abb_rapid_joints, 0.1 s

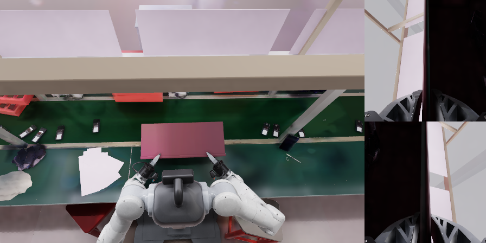R joints -128 -34 78 -103 -72 2 -64, 302 -198 199, 68 65 35, -46 1 89, 10. L joints 127 -61 -86 -107 96 -13 53, 301 117 199, 68 -65 34, 46 1 -89, 10. Camera -135 2 1347, 51 -3 -86, -3 -100 1
T_ROB_R: MoveAbsJ [-128.0,-33.6,77.7,-103.4,-72.3,1.9,-63.7], vmax, fine, tool0;
T_ROB_R: g_MoveTo 10.2;
T_ROB_L: MoveAbsJ [126.8,-61.5,-85.6,-107.5,96.2,-13.3,52.5], vmax, fine, tool0;
T_ROB_L: g_MoveTo 9.9;

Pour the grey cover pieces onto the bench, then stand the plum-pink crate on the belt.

T_ROB_R: MoveAbsJ [-126.0,-36.7,76.0,-100.0,-75.5,3.8,-68.7], vmax, fine, tool0;
T_ROB_R: g_MoveTo 0.0;
T_ROB_L: MoveAbsJ [125.7,-62.3,-84.2,-103.8,98.9,-10.2,59.1], vmax, fine, tool0;
T_ROB_L: g_MoveTo 0.0;
